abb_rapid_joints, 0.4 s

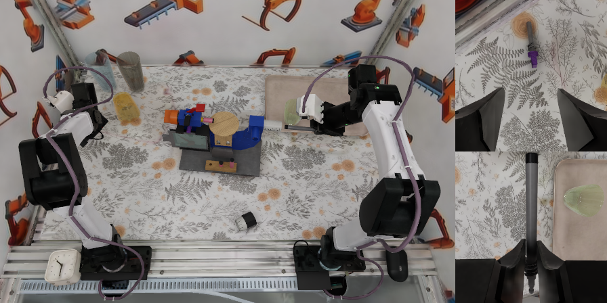R joints -4 86 82 -69 -32 -88, 323 -269 209, 28 51 -82, 96 -10 26, 12. L joints 11 101 64 -18 -30 -37, 392 446 78, 39 57 -73, 85 -53 4, 62. Camera -172 7 954, 49 -2 -87, -1 -100 2
T_ROB_R: MoveAbsJ [-3.7,86.3,82.4,-69.4,-31.6,-88.2], vmax, fine, tool0;
T_ROB_R: g_MoveTo 11.9;
T_ROB_L: MoveAbsJ [10.5,100.9,63.8,-18.1,-29.6,-37.1], vmax, fine, tool0;
T_ROB_L: g_MoveTo 62.3;

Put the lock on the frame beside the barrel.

T_ROB_R: g_MoveTo 0.0;
T_ROB_L: MoveAbsJ [9.9,105.8,67.6,-18.6,-33.4,-40.6], vmax, fine, tool0;
T_ROB_L: g_MoveTo 63.3;
